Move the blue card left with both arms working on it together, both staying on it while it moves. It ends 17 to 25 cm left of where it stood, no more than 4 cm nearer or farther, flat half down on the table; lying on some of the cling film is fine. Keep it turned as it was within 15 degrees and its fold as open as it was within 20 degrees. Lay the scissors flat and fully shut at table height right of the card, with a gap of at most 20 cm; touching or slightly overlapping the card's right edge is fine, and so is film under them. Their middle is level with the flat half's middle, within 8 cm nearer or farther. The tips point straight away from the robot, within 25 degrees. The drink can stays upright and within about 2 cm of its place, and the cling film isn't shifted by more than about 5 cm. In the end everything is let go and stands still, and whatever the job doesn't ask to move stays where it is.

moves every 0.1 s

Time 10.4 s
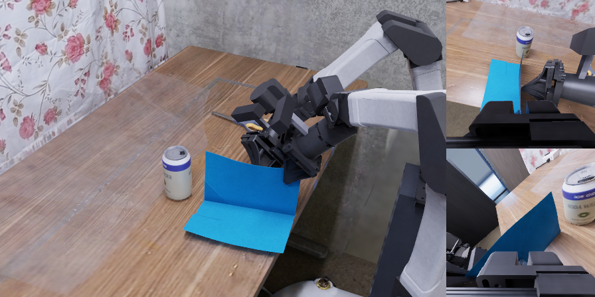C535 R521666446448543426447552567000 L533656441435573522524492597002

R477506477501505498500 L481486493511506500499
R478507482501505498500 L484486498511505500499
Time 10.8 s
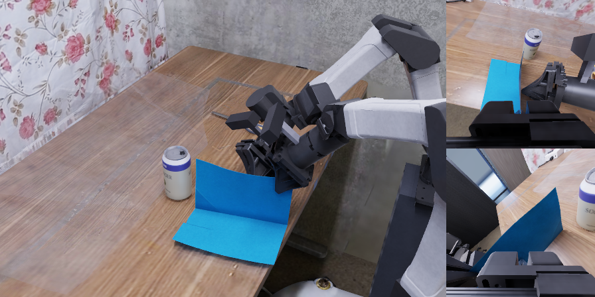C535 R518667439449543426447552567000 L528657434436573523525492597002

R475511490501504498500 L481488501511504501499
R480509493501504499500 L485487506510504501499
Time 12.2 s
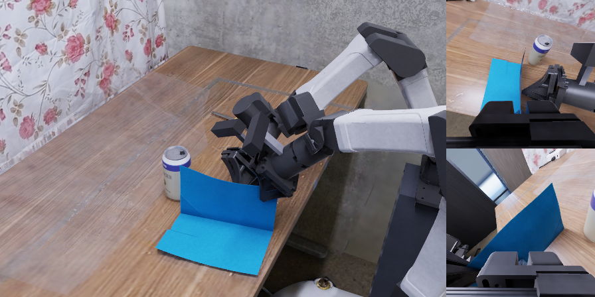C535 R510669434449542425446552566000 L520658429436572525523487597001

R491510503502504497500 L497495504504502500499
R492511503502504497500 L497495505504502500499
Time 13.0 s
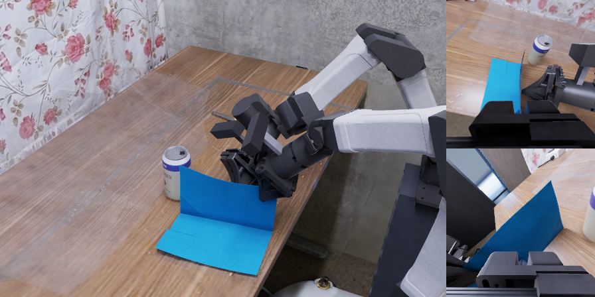C535 R510670435448543426447552567000 L520658429436572525523487596001

R493506503501504498500 L498495504504501500499
R493504503501503498500 L497495504504501500499
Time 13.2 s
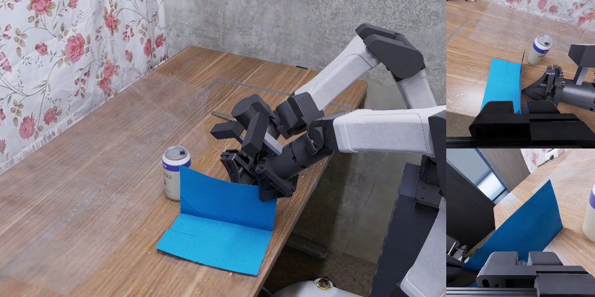C535 R510670435448543426447552567000 L520658429436573525523487596001

R493504502501503498500 L497495504504501500499
R493504502501503498500 L497495504504501501499
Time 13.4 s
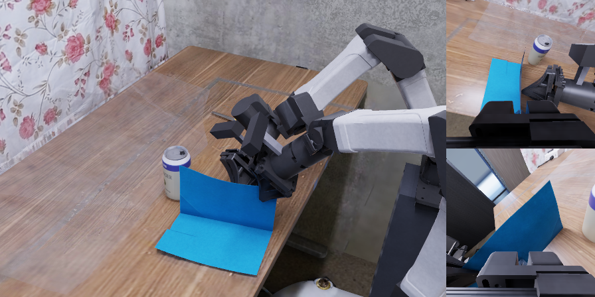C535 R510670435448543426447552567000 L520658429436573525523487596001

R494505502501503498500 L498495504504501501499
R495506502501503498500 L498495504504501501499
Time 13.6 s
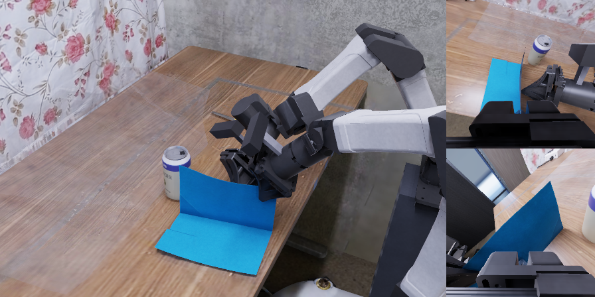C535 R510670435448543426447552567000 L520658429436572526523487596001

R495506502501503498500 L498495504503501500499
R495506502501503498500 L498495504503501500499
R495506502501503498500 L498495504503501500499
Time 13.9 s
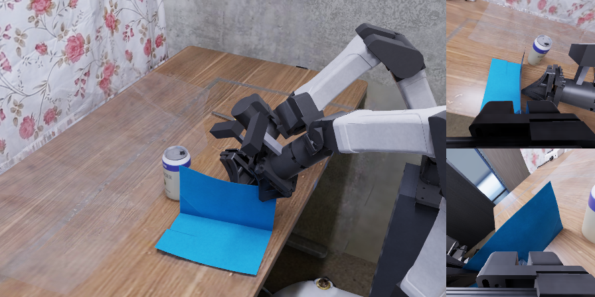C535 R510670435448543426447552568000 L520658429436572526523487596001

R495506502501503498500 L498495504503501500499
R495505502 L499495504503501500499
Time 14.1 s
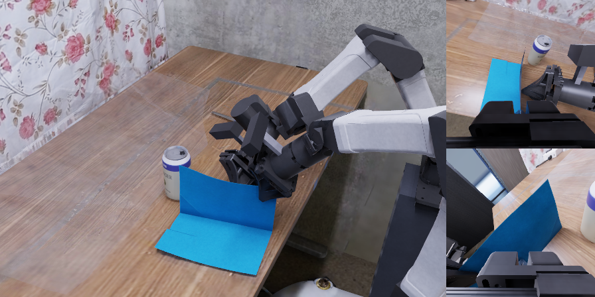C535 R509671435447544427449552568000 L520658429436572526523487596001

R496503501 L499495504504501500499
R498501501 L498495504503501500499
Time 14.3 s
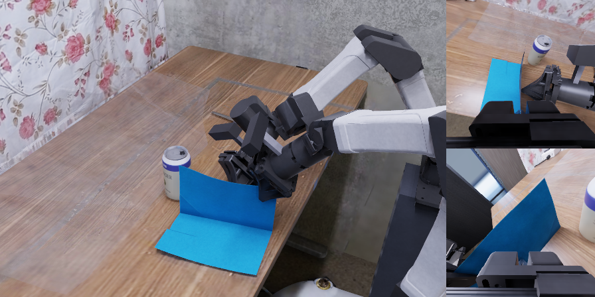C535 R509672435447545428449552569000 L520658429436572526524487596001

L498495504503501500499
L498495504503500501499
R500502503 L499499503503500501499
R501505506 L499503502503500501499
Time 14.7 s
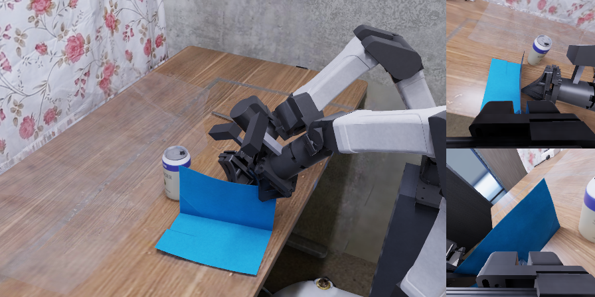C535 R509672435447545428450552569000 L520658429436572526524486596001

R502505510 L499503502503501500519
R504505515 L500503502503501500519
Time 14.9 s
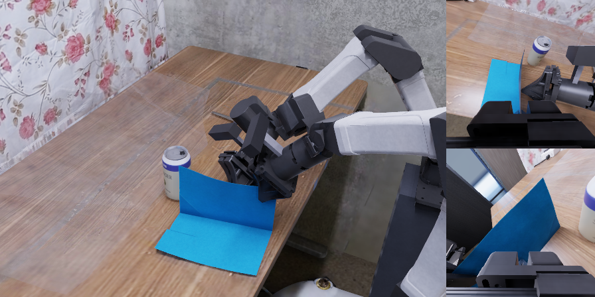C535 R509672435447545428450552569000 L520658429436572527524486596013

R507501526502503498500 L501502501502501499540
R510497539504507496500 L501497502502500500522
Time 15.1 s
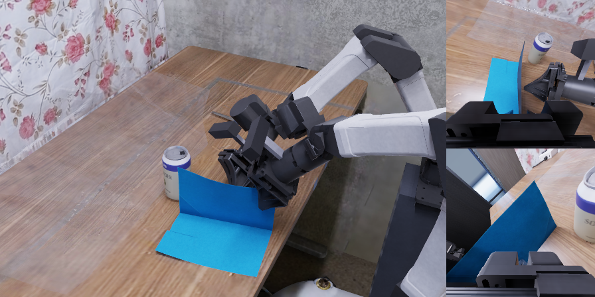C535 R508672438445545429452552571000 L521659429436572526524486596039

R512497534504506495500 L500494503503500501514
R514493537506508495514 L504488501503500502500
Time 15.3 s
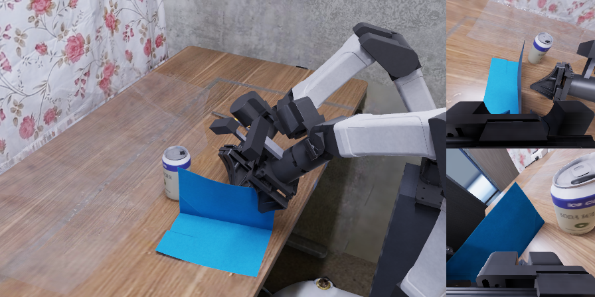C535 R508674445444548433457552574000 L521659429436572527524486596046

R514486539507509495507 L509483498503499503500
R514481545509510495507 L512478495504498505500
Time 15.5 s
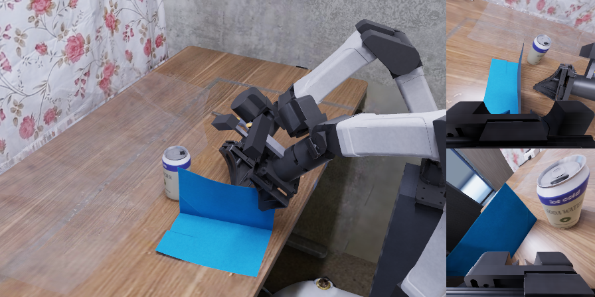C535 R509673449442552437462552577007 L522657429435571528525484596046

R513479549509511495504 L516474490503497506507
R511481553510512494514 L517473486501496506507
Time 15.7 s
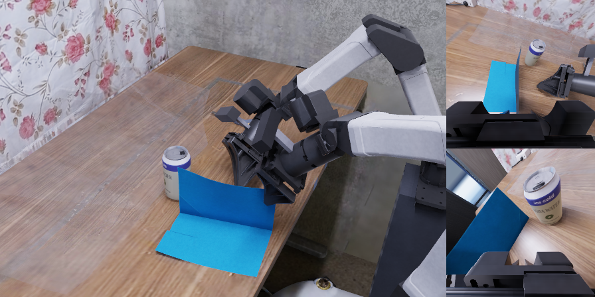C535 R510672457441556443469550581014 L524653429433568531526483595051

R509481553510512494500 L517472483500495506500
R507479551511512495509 L515472481500494506500
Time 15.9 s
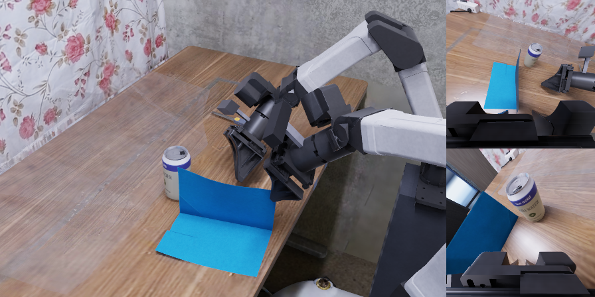C535 R510672464439561449478548585018 L527649427431566531526483595053

R507477551511511496509 L512470479500493506500
R507477551511511496505 L509468479500493506500
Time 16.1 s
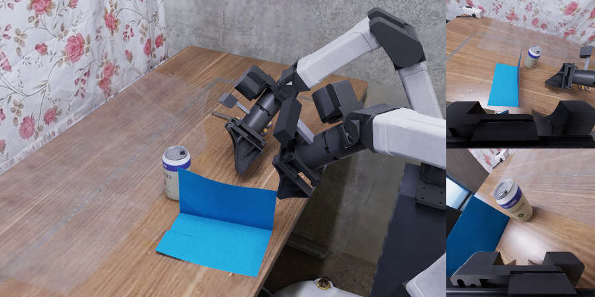C535 R510671471438565456485545588025 L530645425429564530525484595053

R507478552511511496508 L505468481501493506507
R507479552511512495510 L501466485501494506507
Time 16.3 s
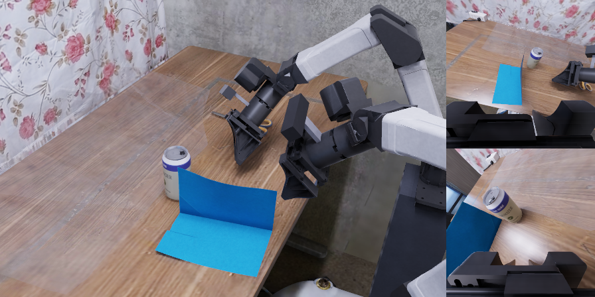C535 R509670479437569463492541591033 L531642422427563528524485596058

R508481552510512494505 L498464487503495507505
R509483552510512494509 L497470491503496506500
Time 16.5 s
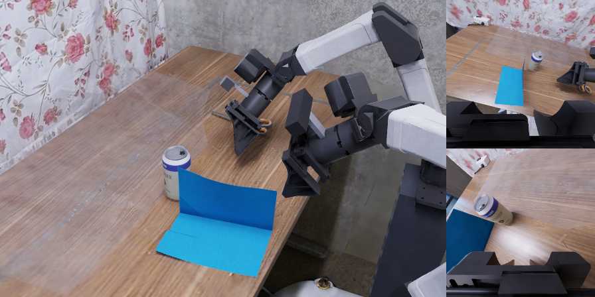C535 R509667487436571471499537593037 L531639420426561527523485596061

R510488551510511493510 L498478495502497504500
R512494551509511491505 L499484498501497503500
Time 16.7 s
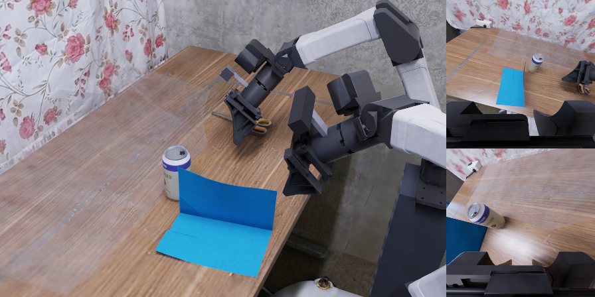C535 R508664495435573478506533594045 L531637419425560527522485596061

R512500550509511490508 L499486500501498502500
R513507550508512489510 L499487501502498502500
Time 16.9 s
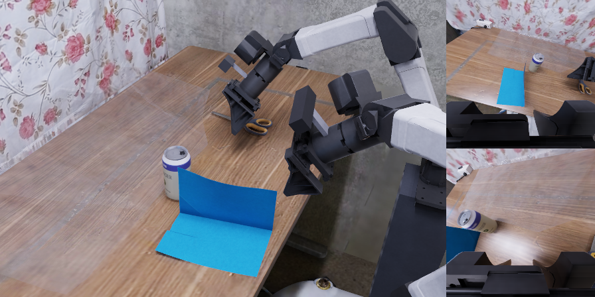C535 R507662502435575486512529595052 L531637419425560526522486596061

R515511549508512487505 L498487501502498502500
R516513549508512487508 L498487502503498502500
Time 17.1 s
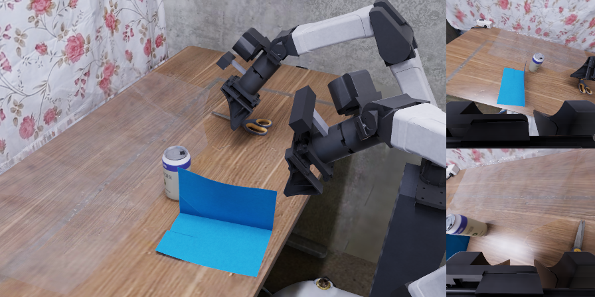C535 R507664510438578493520525595056 L531637419425560526522486597061

R515511550508512488510 L498487502503498502500
R515510550508512489505 L498487502503498502500
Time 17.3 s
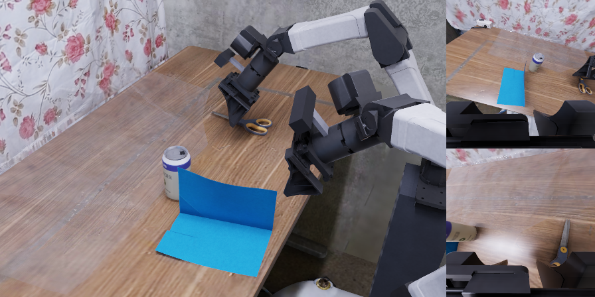C535 R507665517441580500527520594065 L531637419425560526522486597061

R515512550507512489504 L498486502503498502500
R515514547507512489500 L498486502503498502500
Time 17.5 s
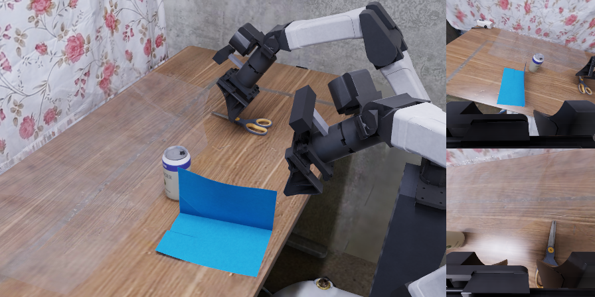C535 R507666525443582507534515593067 L531637419424560526522486597061

R515515541506511489500 L498488502502498502500
R516514532505509490500 L498490501502498502500
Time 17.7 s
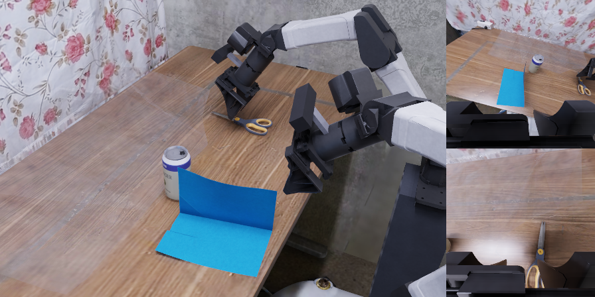C535 R507668531447583514539510591069 L531636419424560526522485597061

R515514525503507491500 L499491501
R515514519502506492500 L499491501
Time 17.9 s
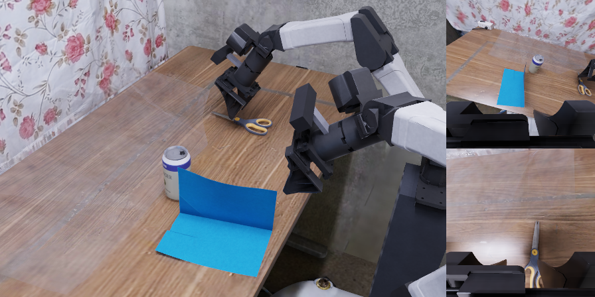C535 R508669535449585517543507590069 L531636419424559526521485597061

R513514517502506493500 L499492501
R513513515502506494500 L499492501
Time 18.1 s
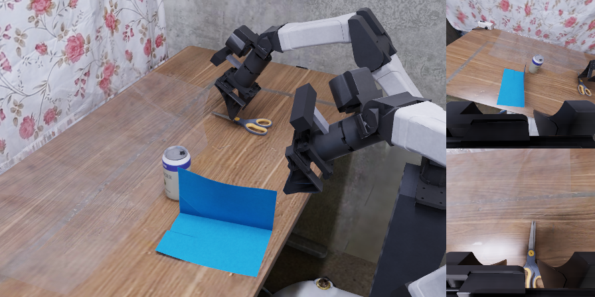C535 R509671537452585520545505589069 L531636419424559526521485597061

R512511513501505495500 L499492501
R511509512501505496500 L499492501
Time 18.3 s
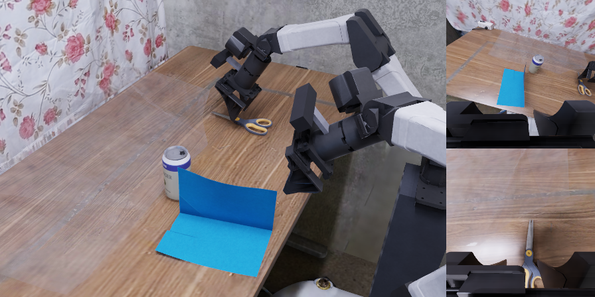C535 R510673538454586521546503589069 L531636419424559526521485597061

R509508513501504497500 L499492501
R508508513501504497500 L499492501
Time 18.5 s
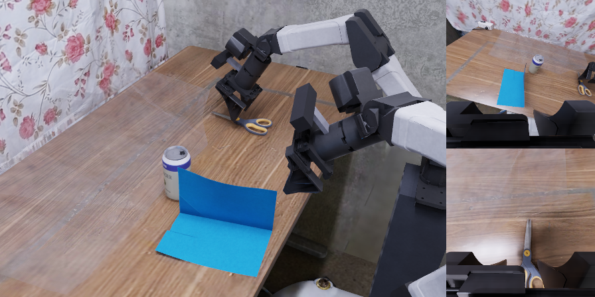C535 R510674539455586523548502588069 L531636419424559526521485597061

R507508513501504497500 L499492501
R507506510500504498500 L499494501
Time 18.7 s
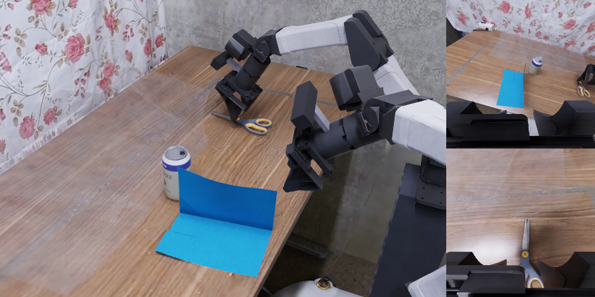C535 R510675540456587524549501587069 L530635419423558526521484597061

R506504508500503498500 L500496500
R506502506 L500499500
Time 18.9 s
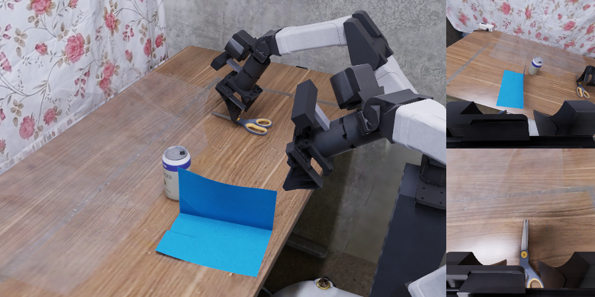C535 R510675540456587525549500587069 L530634419423558526520484597061

R506502505
R506502505
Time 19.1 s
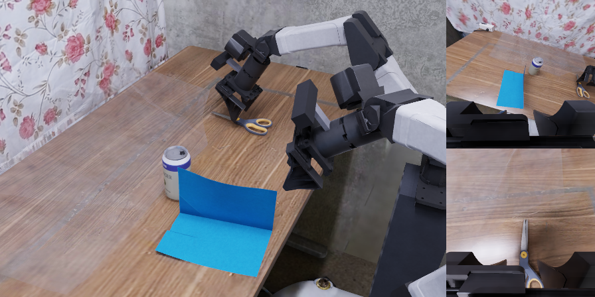C535 R510675541457587525550500587069 L530634419423558526520484597061

R506502504
R506503504
R506503504
R506503504
R506502504
R506503504
R506503504
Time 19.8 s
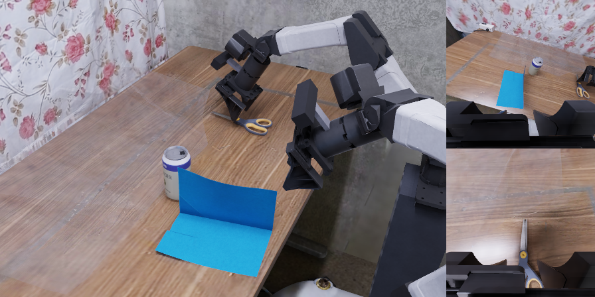C535 R511675541457587525550500587069 L530634419423558526520484597061

R505502503
R505503503
R505502503
R505502503
R505502502
R505502503
R505502503
R505502502
R505502502
R505502503
R505503502
R505502503
R505502502
R505505503
R505509503
R505511503499502499500
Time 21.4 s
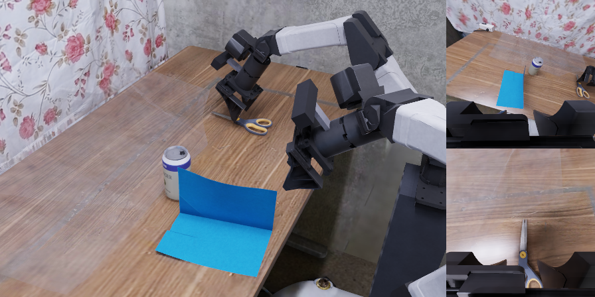C535 R511675541457587525550500587069 L530634419423558526520484597061

R505514504499503499500
R505514504
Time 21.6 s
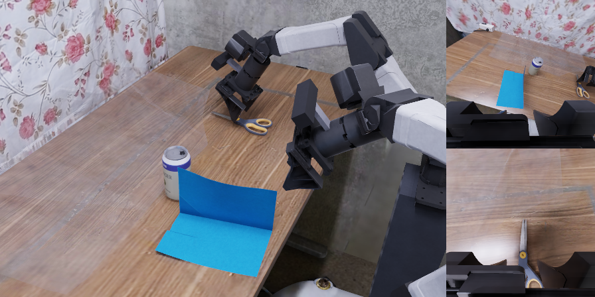C535 R511675541457587525551500586069 L530634419423558526520484597061

R506517504
R506519503
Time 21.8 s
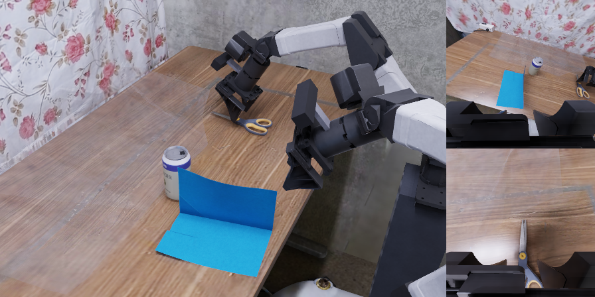C535 R511676541457586526551500586069 L530634419423558526520484597061

R506520502
R506520502
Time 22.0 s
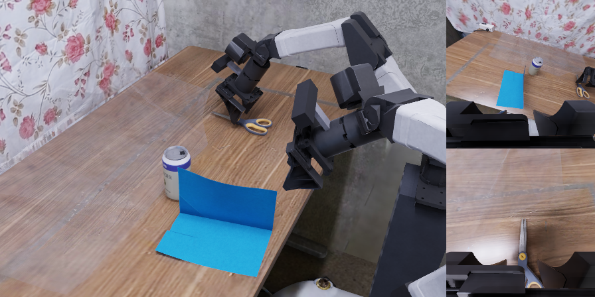C535 R511678541457587526551500586069 L530634419423558526520484597061

R505519502
R505517502
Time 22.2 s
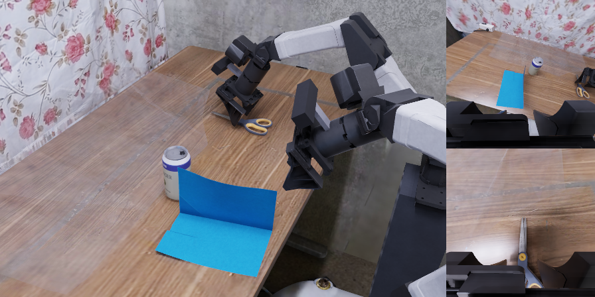C535 R511679541457587526551500586069 L530634419423558526520484597061

R505516502
R506516502
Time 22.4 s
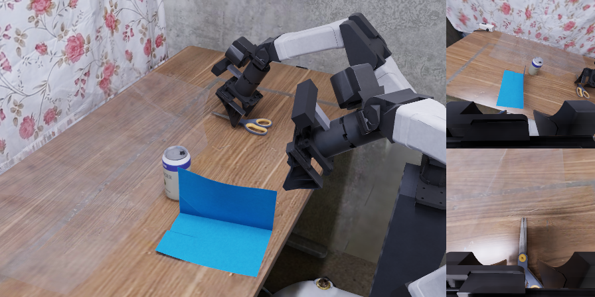C535 R511680541457587526551500586069 L530634419423558526520484597061

R506517501
R506517502
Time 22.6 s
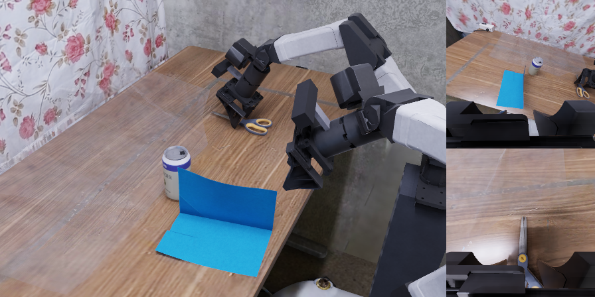C535 R511681541457587526551500586069 L530634419423558526520484597061

R506516501
R506516501
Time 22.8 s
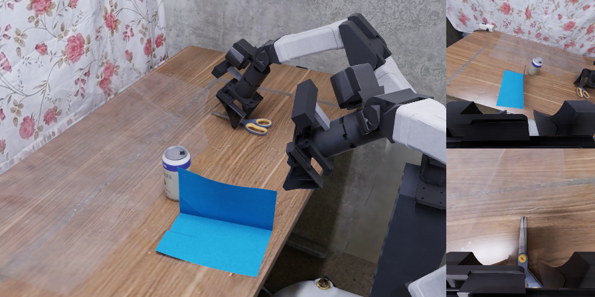C535 R511682541457587526552500586069 L530634419423558526520484597061

R500500500500500500500
hold
R501499500
R502500501
R502501502500500500477
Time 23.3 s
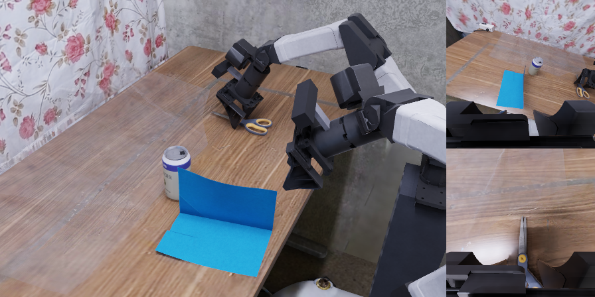C535 R511682541457587526552500585062 L530634419423558526520484597061

R502503502500500500477
R502503501500500500460
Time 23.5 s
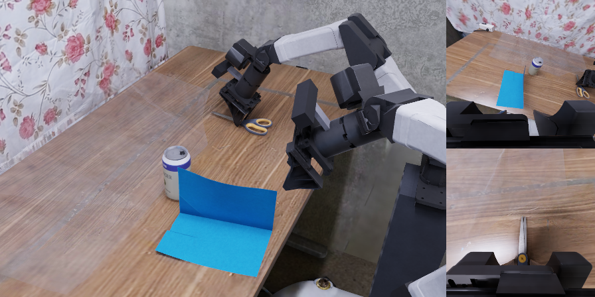C535 R511682541457587526552500585035 L530634419423558526520484597061

R502503501500500500464
R502503501500500500468
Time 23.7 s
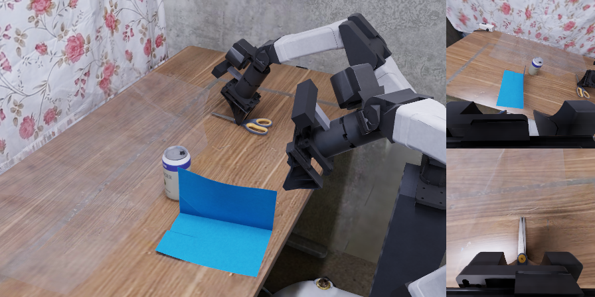C535 R511682541457587526552500585021 L530634419423558526520484597061

R502503502500500500481
R502503502500500500481
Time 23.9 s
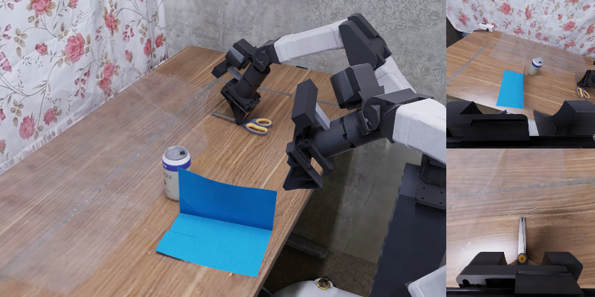C535 R511682541457587526552500585021 L530634419423558526520484597061

R502503501500500500481
R502491501
R502480500
R502470487
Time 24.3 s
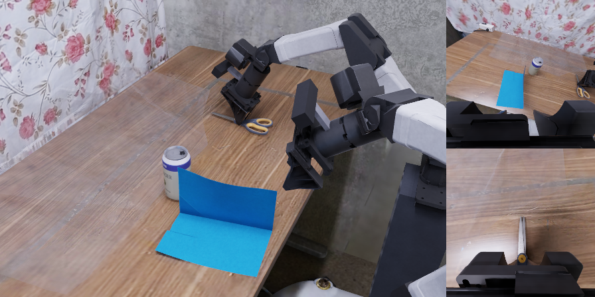C535 R511681541458587526552500585021 L530634419423558526520484597061

R502462473500498500490
R504461461500497500490
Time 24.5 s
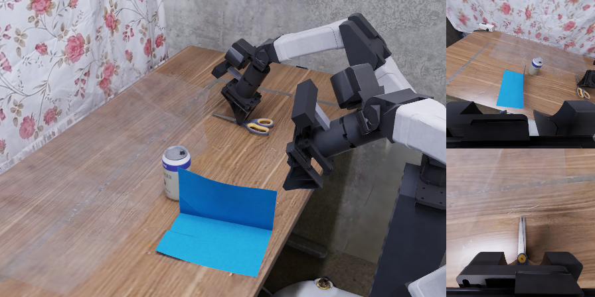C535 R512681539460588525552499585021 L530634419423558526520484597061

R503457451501496502490
R503457450501496503490
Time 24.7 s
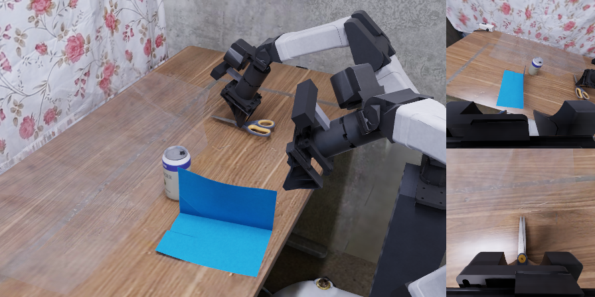C535 R512677531459588524549499587021 L530634419423558526520484597061

R504463453501497503490
R505469456501498503490
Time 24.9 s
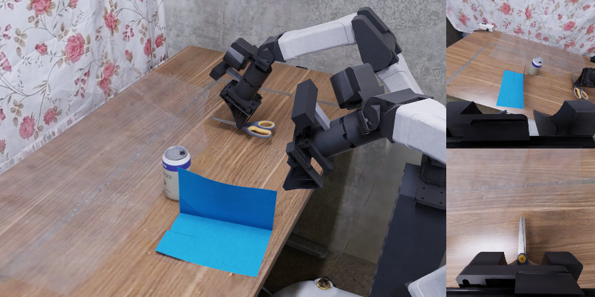C535 R512674523458588522547500588021 L530634419423558526520484597061

R508475459
R507477457501499503490
